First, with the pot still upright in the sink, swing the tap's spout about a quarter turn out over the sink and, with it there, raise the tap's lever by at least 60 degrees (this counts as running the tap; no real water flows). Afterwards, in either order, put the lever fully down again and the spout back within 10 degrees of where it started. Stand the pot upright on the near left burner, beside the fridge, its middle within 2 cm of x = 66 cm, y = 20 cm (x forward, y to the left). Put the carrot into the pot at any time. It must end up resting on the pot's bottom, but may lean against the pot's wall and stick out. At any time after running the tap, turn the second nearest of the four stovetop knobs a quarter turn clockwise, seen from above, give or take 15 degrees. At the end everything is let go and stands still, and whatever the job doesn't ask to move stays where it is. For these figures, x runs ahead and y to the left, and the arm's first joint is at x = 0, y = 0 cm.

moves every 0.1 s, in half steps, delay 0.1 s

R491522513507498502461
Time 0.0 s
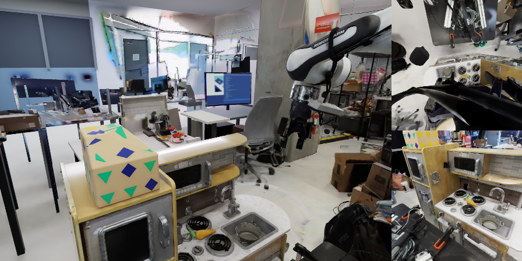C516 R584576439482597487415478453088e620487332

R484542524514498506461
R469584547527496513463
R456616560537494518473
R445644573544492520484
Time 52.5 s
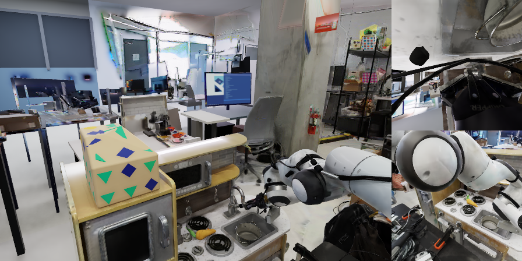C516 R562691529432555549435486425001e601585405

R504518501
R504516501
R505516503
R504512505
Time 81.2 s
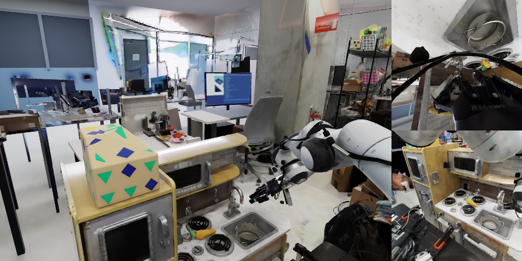C516 R571672513425565514477495403044e606561407

R474446470508476506500
R475446474508478506500
R476444478508480506500
R476444482510480505500
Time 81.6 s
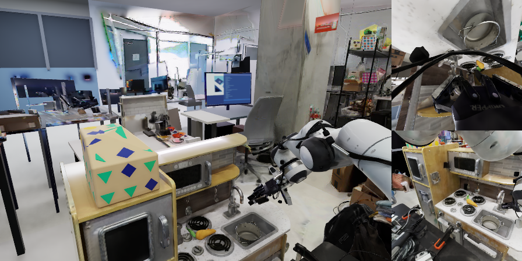C516 R568671509424565507486496401044e606560407

R476444484511480507500
R479446488509482508500
R485448492509488508500
R488450495507490508500
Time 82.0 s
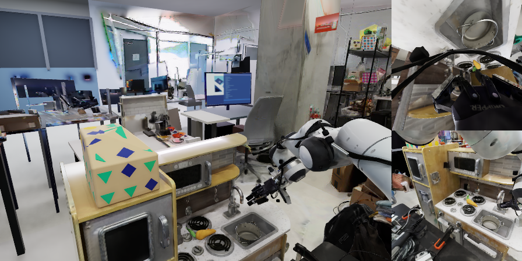C516 R566670507424565503493497400044e605560407

R491450497507492508500
R491450499507494508500
R489452499506494506500
R492456500506496506500
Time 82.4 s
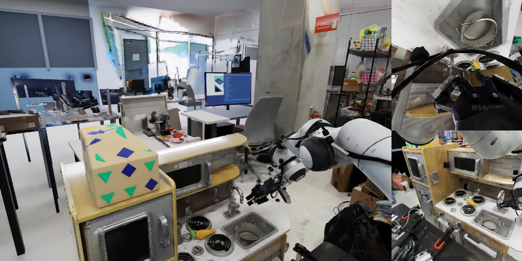C516 R566669507424565502495498400044e605559407

R495466497504498505500
R498482494
R501496491
R502504493
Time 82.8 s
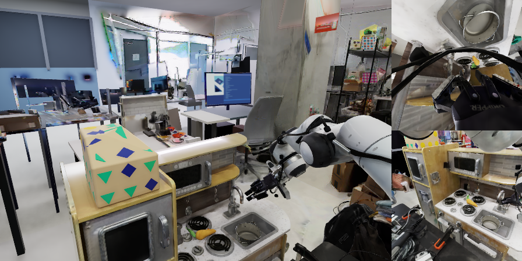C516 R565664507423563502497500400044e605557406

R501506496
hold
R495498506
R496496508
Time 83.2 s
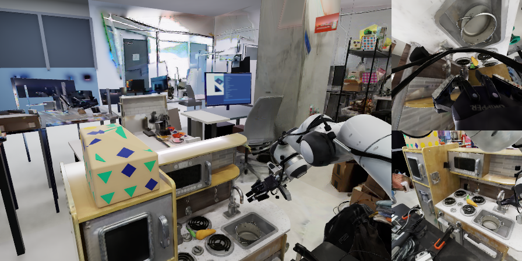C516 R566665506422563502497499400044e605556406

R495496506
R497498505
R497500503
hold
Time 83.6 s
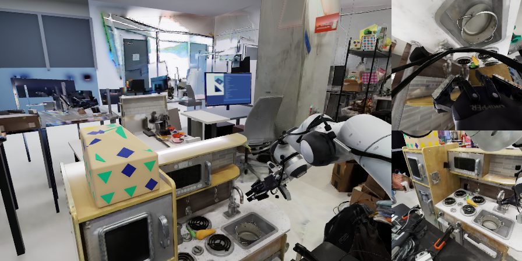C516 R565664506422563502497499400044e605556406

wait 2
R501502504
R501502504
R489514505502498499500
R475526508
R467534508
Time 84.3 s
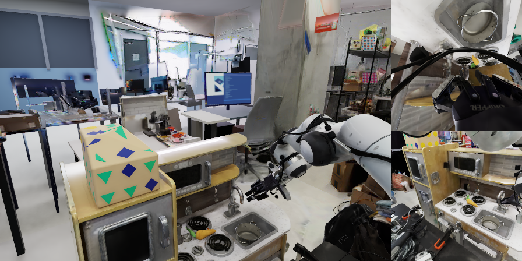C516 R564664506422562502497499400044e605556406

R463542509501496497500
R466544511
R469544514
R479536515
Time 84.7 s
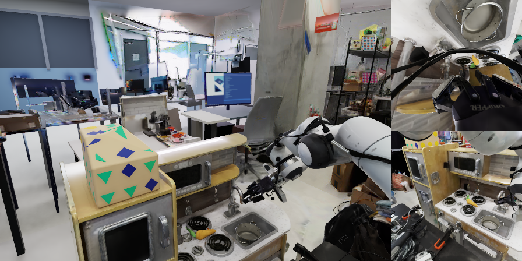C516 R559667505422562501499500400044e603558406

R488528516
R496520516
R498516515
R500514513499502498460
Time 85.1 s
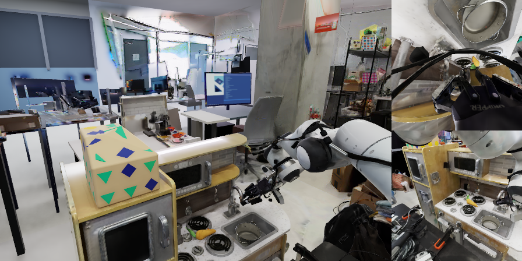C516 R557669505422563501499500400044e603561406

R500514513499502498460
R499512511497502499460
R500510508498502501469
R501506504498500501479
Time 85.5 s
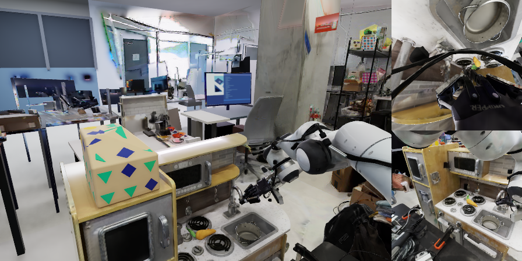C516 R557670507422563501499500400020e603562407

R503506503498502501481
R503506503498502501481
R503506503499502498481
R503506503
R503506503
R503506503
R503506503
R503506503
R503506503
R494506500499512498490
R487506498499522498490
R477506494499532498490
R470508492499540496490
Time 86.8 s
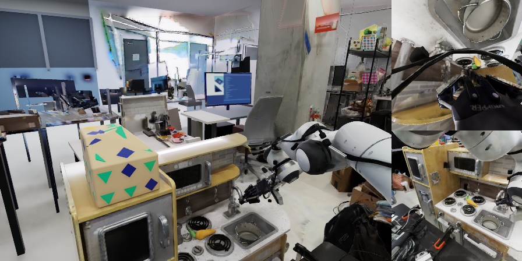C516 R556670507421561503496499400019e602562406

R467508494502544493490
R463508495502546493490
R461508495504548492490
R460508498504548492490
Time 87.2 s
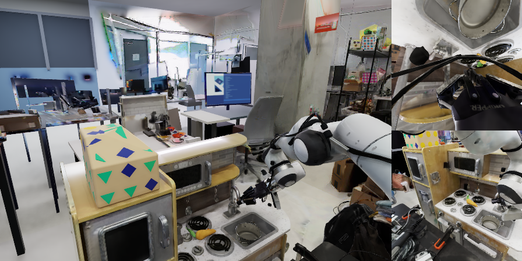C516 R553670505422561515479497402020e598554405

R461506502504546492490
R465506502503544491490
R473506506503542491490
R477506507503540491490
